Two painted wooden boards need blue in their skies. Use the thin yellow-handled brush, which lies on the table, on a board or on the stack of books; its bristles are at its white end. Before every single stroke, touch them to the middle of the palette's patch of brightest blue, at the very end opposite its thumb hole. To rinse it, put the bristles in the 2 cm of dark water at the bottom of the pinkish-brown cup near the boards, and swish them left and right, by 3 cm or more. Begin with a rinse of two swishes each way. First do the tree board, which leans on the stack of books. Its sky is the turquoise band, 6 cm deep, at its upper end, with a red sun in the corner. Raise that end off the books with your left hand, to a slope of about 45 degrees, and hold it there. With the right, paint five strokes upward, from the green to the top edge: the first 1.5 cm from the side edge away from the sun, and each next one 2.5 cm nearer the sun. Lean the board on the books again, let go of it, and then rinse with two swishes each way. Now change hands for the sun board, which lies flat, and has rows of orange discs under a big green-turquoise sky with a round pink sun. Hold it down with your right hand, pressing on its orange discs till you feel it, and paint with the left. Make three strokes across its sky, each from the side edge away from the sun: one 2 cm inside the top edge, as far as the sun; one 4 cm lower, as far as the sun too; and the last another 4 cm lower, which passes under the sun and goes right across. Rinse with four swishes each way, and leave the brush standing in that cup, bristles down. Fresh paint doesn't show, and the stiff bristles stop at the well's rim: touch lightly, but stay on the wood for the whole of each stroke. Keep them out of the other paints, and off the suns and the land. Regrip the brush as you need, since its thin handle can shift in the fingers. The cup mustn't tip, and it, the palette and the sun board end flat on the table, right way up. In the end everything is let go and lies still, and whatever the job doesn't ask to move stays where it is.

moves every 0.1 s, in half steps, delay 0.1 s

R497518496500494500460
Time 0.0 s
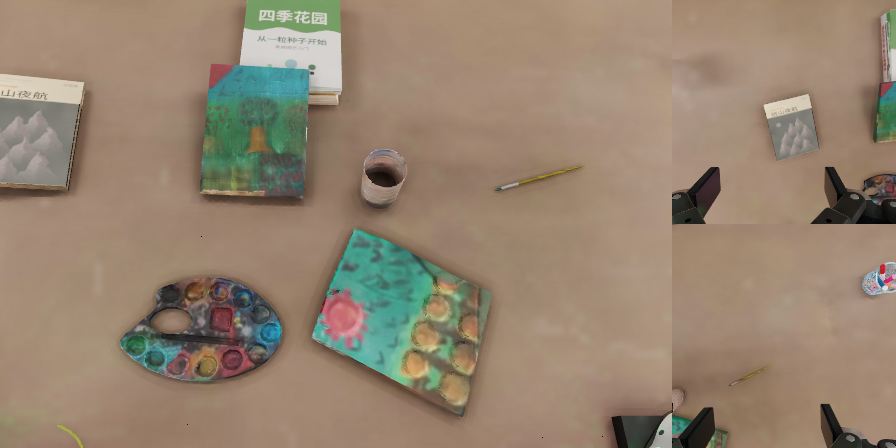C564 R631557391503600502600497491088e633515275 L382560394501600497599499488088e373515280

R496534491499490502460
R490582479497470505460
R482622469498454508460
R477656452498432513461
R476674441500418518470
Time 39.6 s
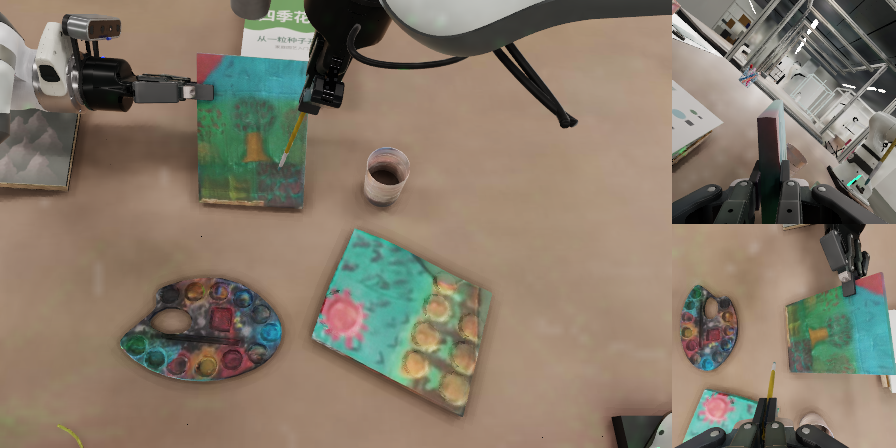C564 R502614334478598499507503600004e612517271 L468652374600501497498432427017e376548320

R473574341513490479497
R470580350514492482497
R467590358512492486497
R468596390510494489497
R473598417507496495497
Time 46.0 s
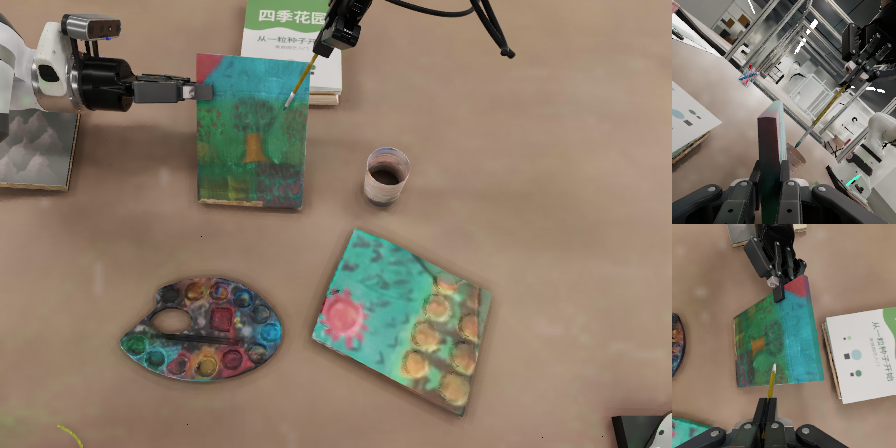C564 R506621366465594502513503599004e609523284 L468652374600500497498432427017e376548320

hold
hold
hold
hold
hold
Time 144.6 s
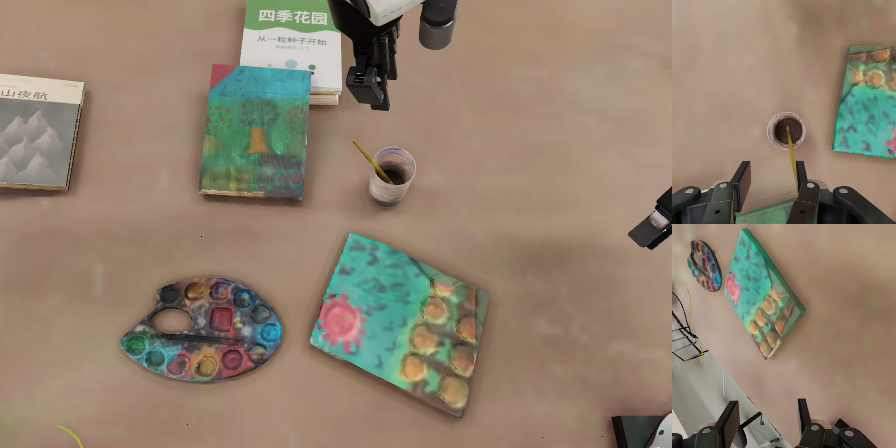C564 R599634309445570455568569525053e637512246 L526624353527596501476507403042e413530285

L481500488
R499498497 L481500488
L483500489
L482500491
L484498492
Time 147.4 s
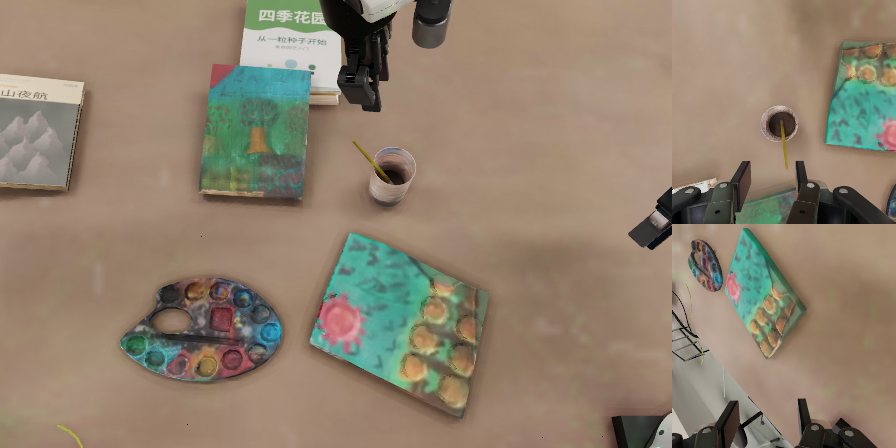C564 R599633309445570455568569525053e637512246 L523623351525597500476506403042e411529284

done
